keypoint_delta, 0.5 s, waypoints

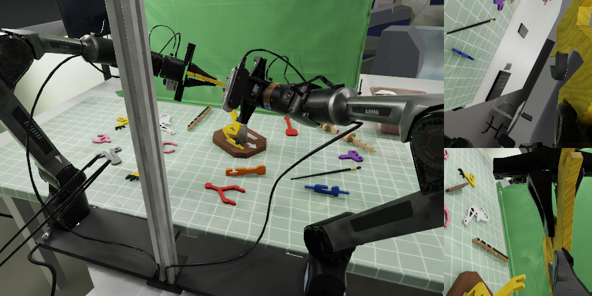R 20 234 643, -60 13 79, 28 -89 36, 24. L -29 248 714, 94 32 6, 28 -89 36, 8. Camera 531, 0 54 84, 100 0 0

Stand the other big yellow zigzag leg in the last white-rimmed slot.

R497499499497493499495501495 L500500500498507497502493503
